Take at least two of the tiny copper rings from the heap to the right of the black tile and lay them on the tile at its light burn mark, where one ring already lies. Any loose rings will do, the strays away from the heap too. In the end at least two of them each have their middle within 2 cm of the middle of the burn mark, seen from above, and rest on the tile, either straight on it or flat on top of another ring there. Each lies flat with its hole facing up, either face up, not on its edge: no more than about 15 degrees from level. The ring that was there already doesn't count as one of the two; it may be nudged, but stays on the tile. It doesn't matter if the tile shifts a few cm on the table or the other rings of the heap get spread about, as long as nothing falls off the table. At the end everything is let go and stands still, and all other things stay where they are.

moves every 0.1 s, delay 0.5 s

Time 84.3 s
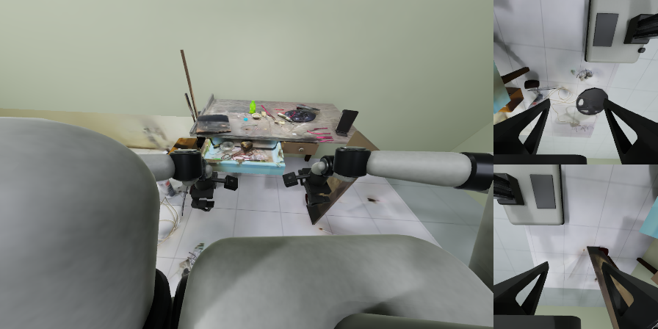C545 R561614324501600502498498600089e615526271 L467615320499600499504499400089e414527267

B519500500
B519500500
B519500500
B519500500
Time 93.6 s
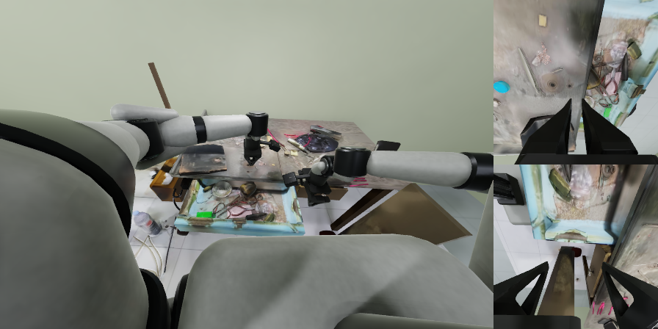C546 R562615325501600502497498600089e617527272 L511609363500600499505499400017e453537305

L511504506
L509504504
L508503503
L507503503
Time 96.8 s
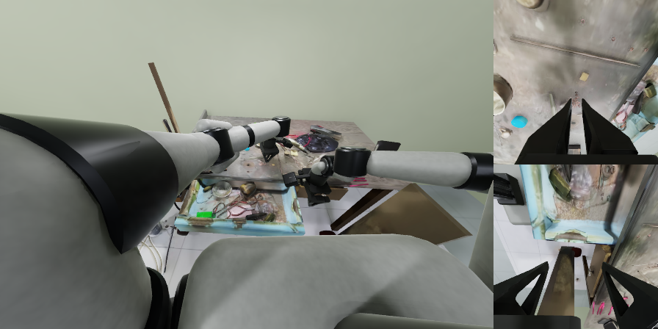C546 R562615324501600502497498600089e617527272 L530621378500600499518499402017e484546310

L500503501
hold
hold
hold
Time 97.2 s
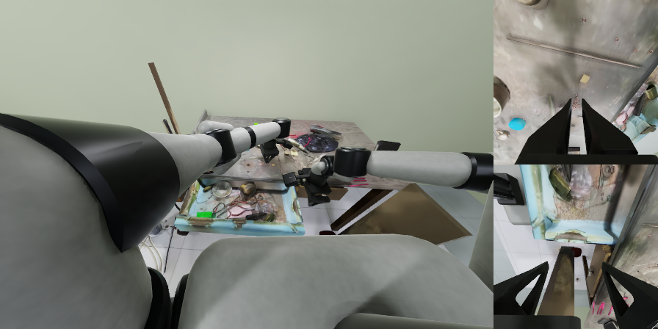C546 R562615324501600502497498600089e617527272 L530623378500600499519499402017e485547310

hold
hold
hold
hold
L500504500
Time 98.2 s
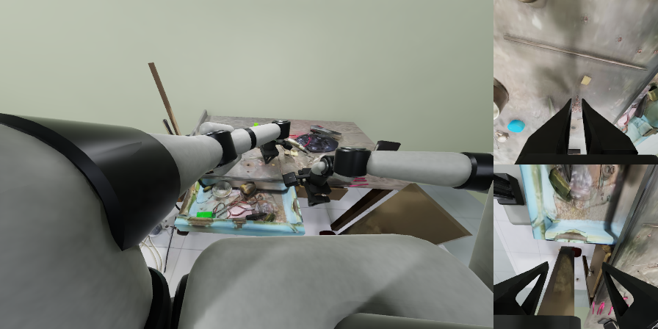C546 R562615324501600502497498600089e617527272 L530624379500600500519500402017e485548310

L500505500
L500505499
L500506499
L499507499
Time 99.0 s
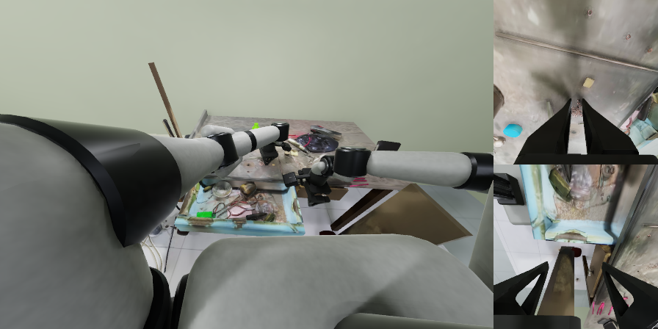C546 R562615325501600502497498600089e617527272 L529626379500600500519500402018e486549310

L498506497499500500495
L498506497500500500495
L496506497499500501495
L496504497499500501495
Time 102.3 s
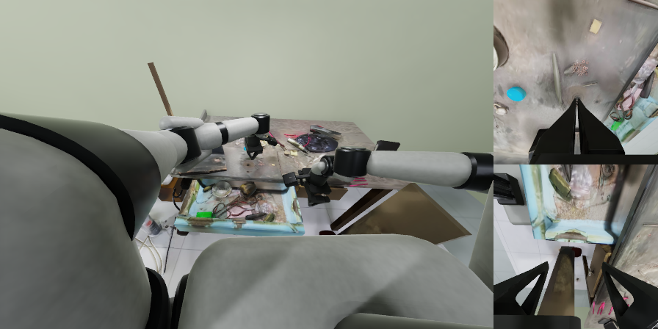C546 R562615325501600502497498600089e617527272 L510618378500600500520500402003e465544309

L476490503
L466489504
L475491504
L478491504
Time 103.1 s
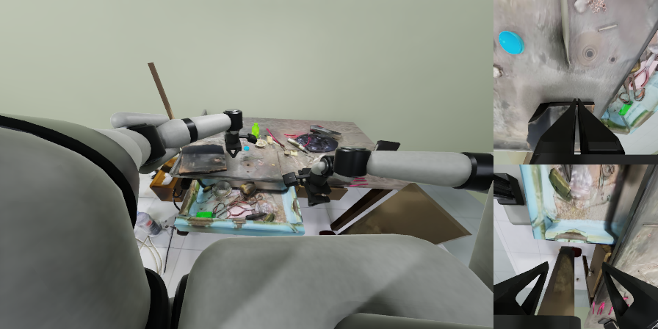C546 R562615325501600502497498600089e617527272 L484615378499600500521500402003e448540303

L488496503
L486496502
L487496502
L490496503
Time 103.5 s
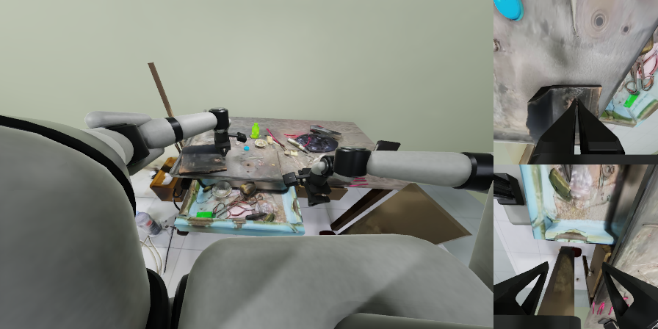C546 R562615325501600502497498600089e617527272 L473614379499600500520500402003e443539300

L494495504
L495496503
L496495503
L499495503
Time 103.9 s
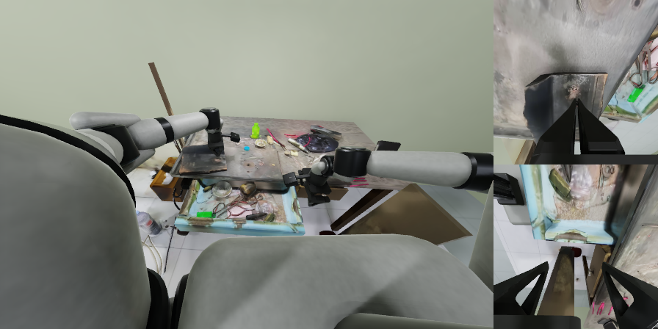C546 R562615325501600502497498600089e617527272 L467614378500600500519500402003e440538299

L501496503
L503499503
L503500503
L503500504
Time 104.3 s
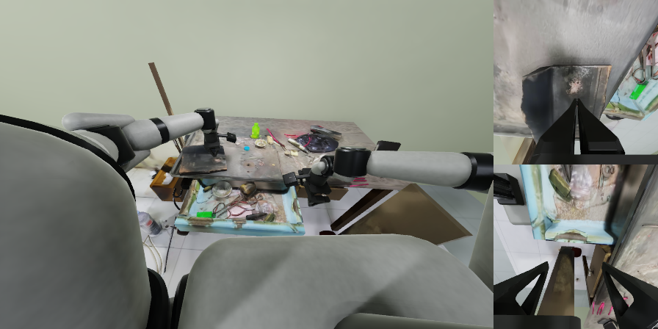C546 R562615325501600502497498600089e617527272 L464615378500600500519500402003e439538298

L504497505
L504495505
L505494505
L505494505
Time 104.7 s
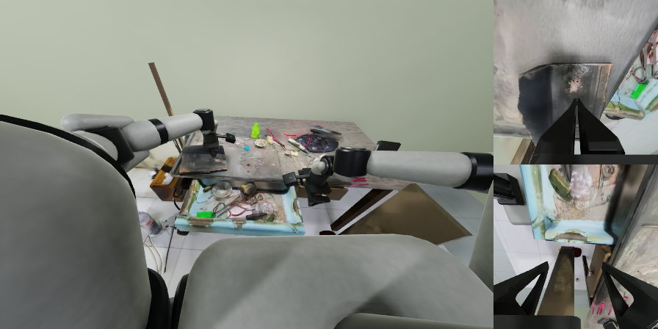C546 R562615325501600502497498600089e617527272 L463616378500600499519499402003e438538297

L505494505
L505495504
L504497503
L503497502
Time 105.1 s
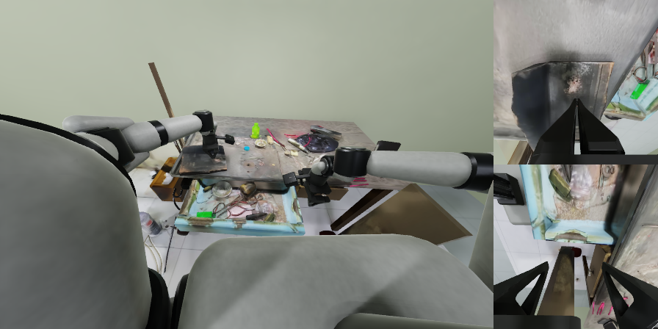C546 R562615325501600502497498600089e617527272 L463617378500600499520499402003e438539297

L501498501
hold
hold
hold
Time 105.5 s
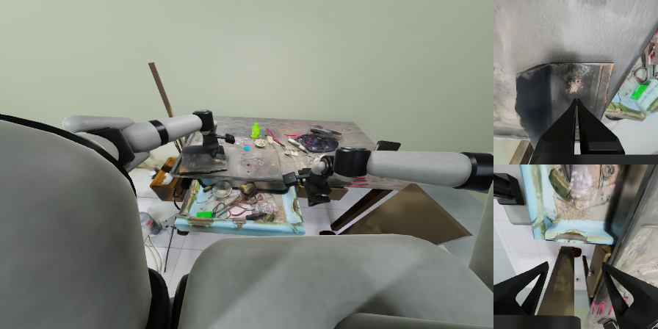C546 R562615325501600502497498600089e617527272 L463617378501600499520499402003e438539298

L500505502
L501510504
L503512504
L504513501
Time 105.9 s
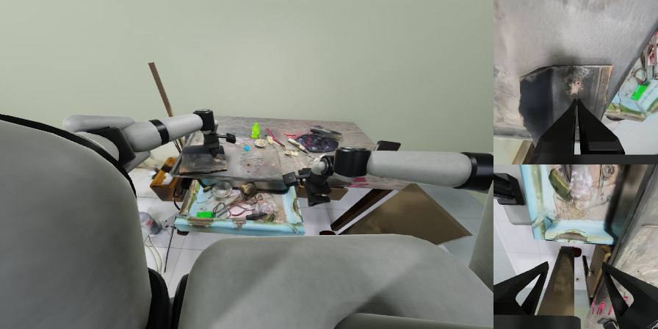C546 R562615325501600502497498600089e617527272 L464616379501600500519500402003e439539298

L503511500
L502508501
L501506500
L501507500
L501508500
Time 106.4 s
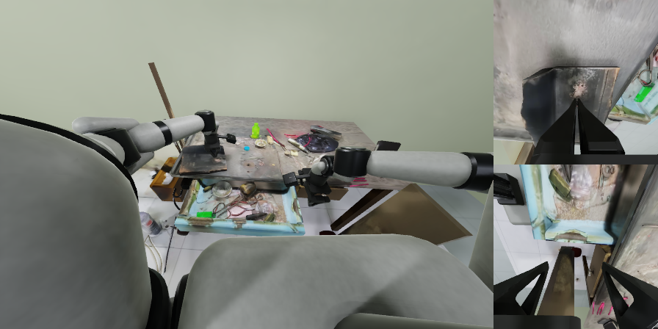C546 R562615325501600502497498600089e617527272 L465619380500600501519500402003e440540299

L501507499
L501506498
L500505499
L500505499499500500514
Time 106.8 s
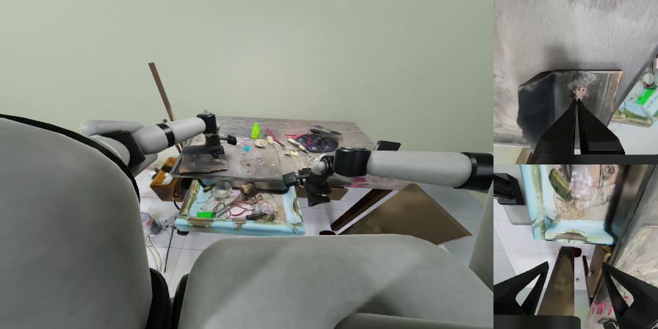C546 R562615325501600502497498600089e617527272 L465620381500600501519501402003e441542299

L500504499499500500507
L501503499
L501502499
L501503498
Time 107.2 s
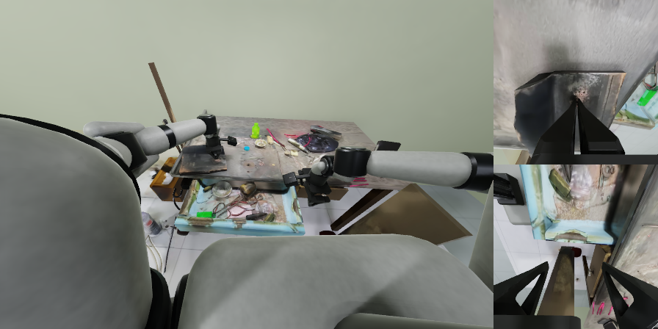C546 R562615325501600502497498600089e617527272 L465622381500600501519501402003e441543300

L500502499
L500502499
hold
hold
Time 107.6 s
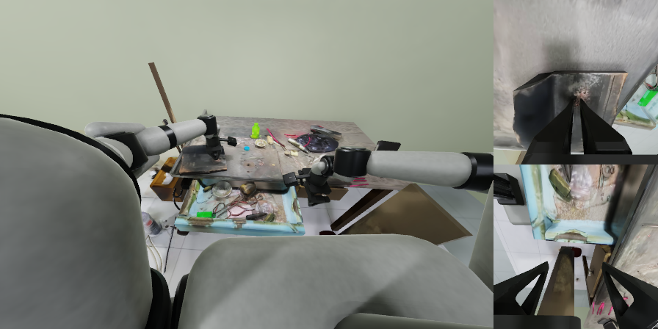C546 R562615325501600502497498600089e617527272 L465622381500600501519501402010e442543300

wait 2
L500494499
L500487499
L500475494500500500520
L497465491501499500520
L495468487500498501532
L493476483500498501522
L496488488500499500512
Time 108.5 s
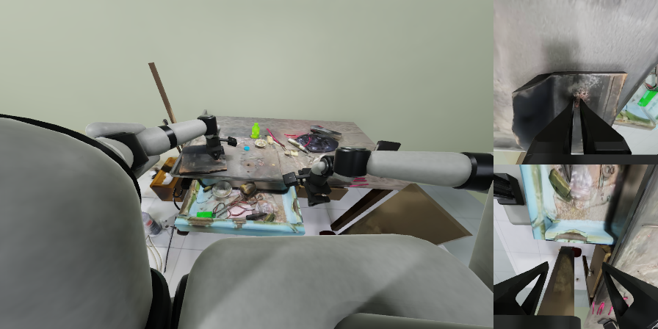C546 R562615325501600502497498600089e617527272 L466621381501600500518500402010e441541299

L495495495
L495498499
L497499499
L498499499
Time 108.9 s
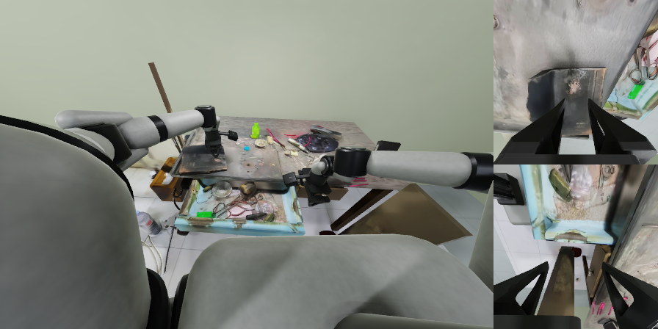C546 R562615325501600502497498600089e617527272 L467610376501600501517501401048e437536297

L498498499
L497499499
hold
hold
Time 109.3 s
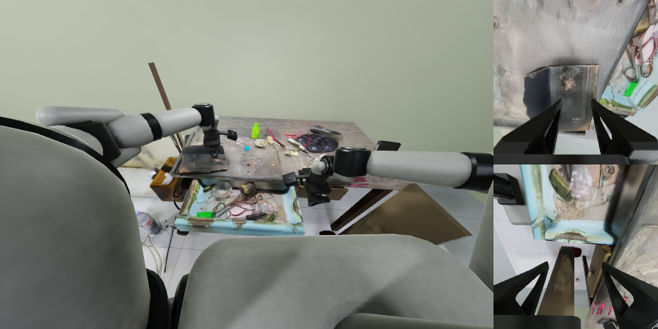C546 R562615325501600502497498600089e617527272 L466609375501600501517500402048e436534295

hold
hold
hold
hold
L499505506500500500495
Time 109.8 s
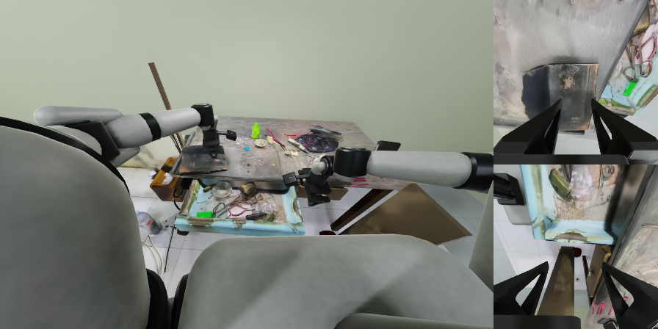C546 R562615325501600502497498600089e617527272 L466609375501600500518500402048e436535295

L497510512500500500495
L499508510500500500495
L505510506499502500495
L504511506500502500495
L502513506500501499495
L501511504499501499495
L502508505500501500495
L503506505500502500495
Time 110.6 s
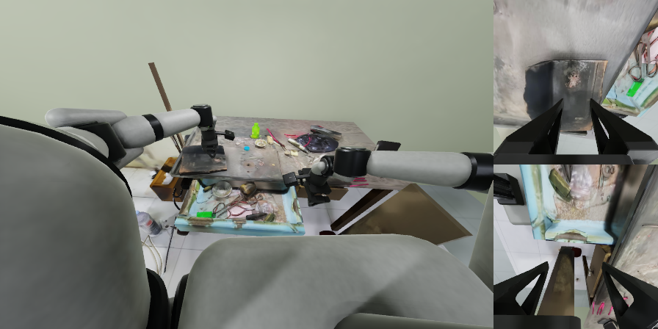C546 R562615325501600502497498600089e617527272 L463611378500600501520501402042e437536296

L504504503500502499495
L503505501500501499495
L503506501500501500495
L503507501500501500495
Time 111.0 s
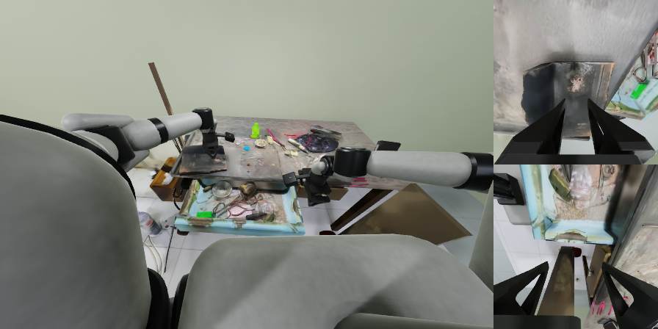C546 R562615325501600502497498600089e617527272 L463615379500600500521500402034e439538298

L502507501500501500495
L502505501500501500495
L502503501500501500495
L503501501
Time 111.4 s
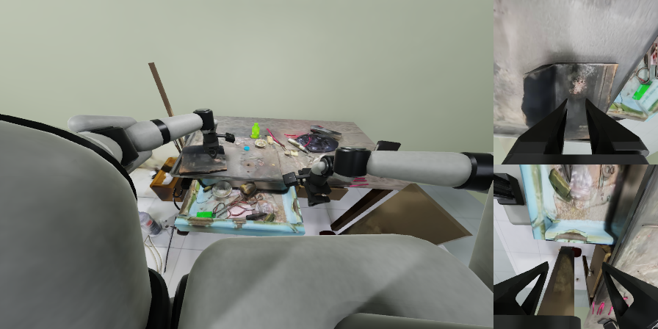C546 R562615325501600502497498600089e617527272 L463616380500600500520500402028e439539298

L503501501
L503501501
L502501501
hold
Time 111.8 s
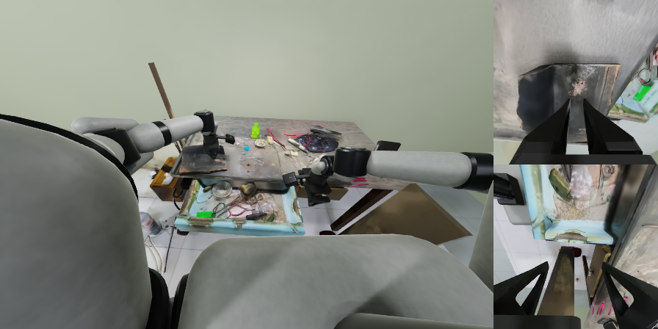C546 R562615325501600502497498600089e617527272 L463618380500600499520499402021e440540299

hold
hold
hold
L501504500
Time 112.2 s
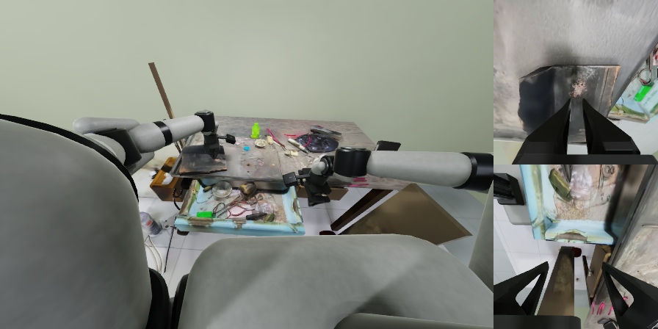C546 R562615325501600502497498600089e617527272 L464618380500600500519500402019e440540299

L501507501
L501509500
L500507501
L500504501
L500503501
L500504501
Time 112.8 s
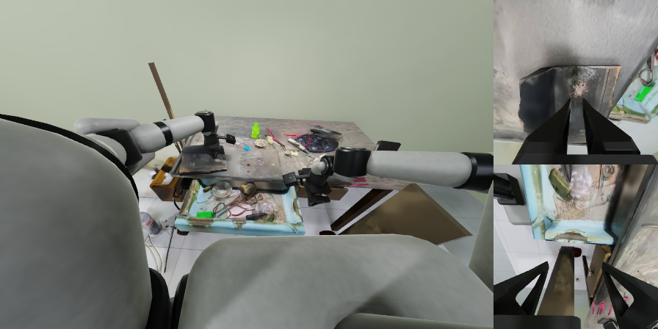C546 R562615325501600502497498600089e617527272 L464619380500600499519499402019e440541299

L500504501
L500504500
L500504500
L500504500501500500495
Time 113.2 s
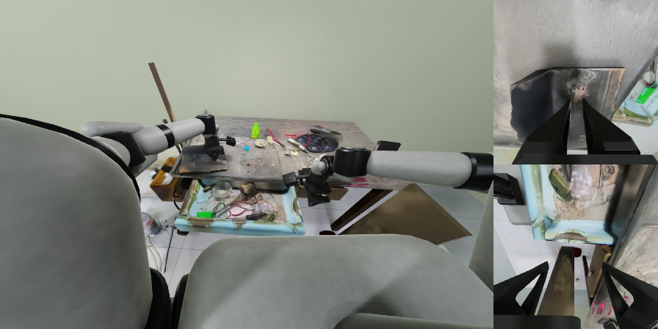C546 R562615325501600502497498600089e617527272 L464621380500600499519499402019e441542299

L500503500501500500495
L500503499500500500495
L500503498499500500495
L500503498499500500495
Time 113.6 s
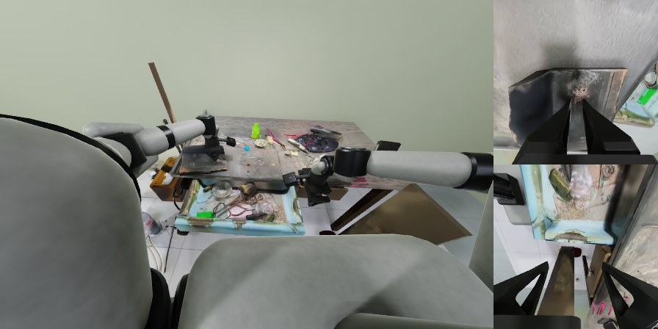C546 R562615325501600502497498600089e617527272 L464622381500600499519499402019e441543299

L500503498500500500495
L500502498500500500495
L500502498499500500495
L501502498
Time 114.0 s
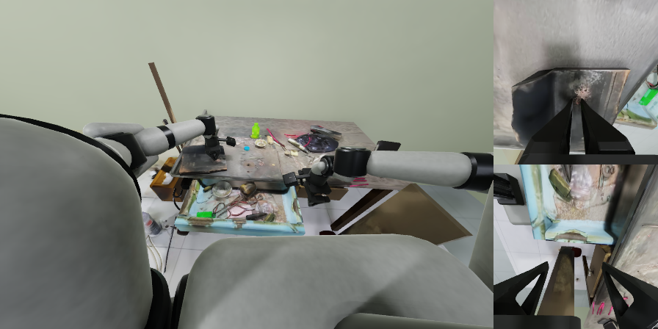C546 R562615325501600502497498600089e617527272 L464622381500600501519501402012e441543299

L499502498
L499502498
L500502499499500500507
L500502499
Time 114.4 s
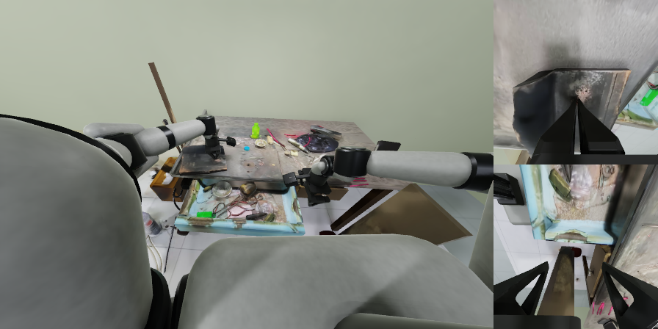C546 R562615325501600502497498600089e617527272 L464622382500600501519501402003e441543299

L499502499
L499502499
L499502499
L499502499
L499502499
L499502499
L499502499
L499502499
L499502499
L499502499
L499502499
L499496499
L499490499
L503488500
L506487505
L505489507
L504492507
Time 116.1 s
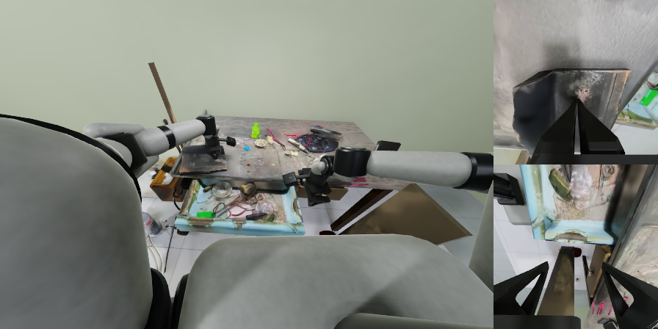C546 R562615325501600502497498600089e617527272 L464622381500600501519501402003e441543299

L503493506
L501493506
L500493506
L500492506
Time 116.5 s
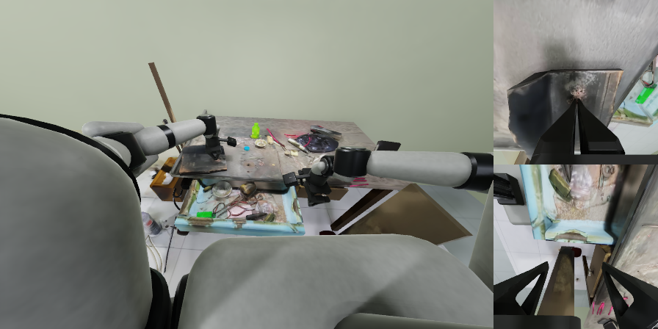C546 R562615325501600502497498600089e617527272 L465621380500600499518499402003e441542300

L500492505
L500492505
L500494505
L500496504
L501498502
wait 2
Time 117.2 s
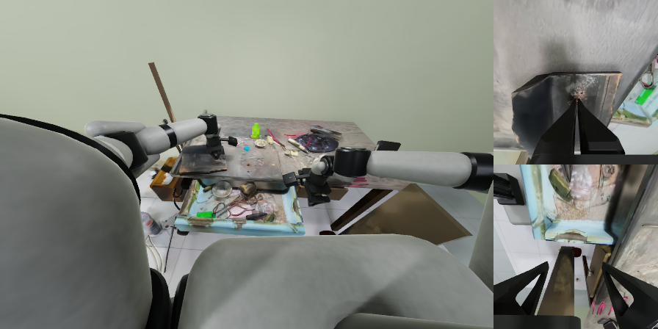C546 R562615325501600502497498600089e617527272 L466621381500600499518499402003e442542300

L500502501
L499505501
L499506501
L500507500
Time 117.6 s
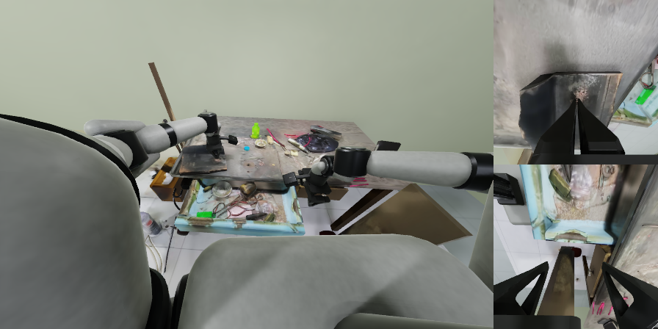C546 R562615325501600502497498600089e617527272 L466620381500600500519500402003e442542300

L501508499
L501507500
L500506501
L500505501
L501504500501501500514
L501503500501501500507
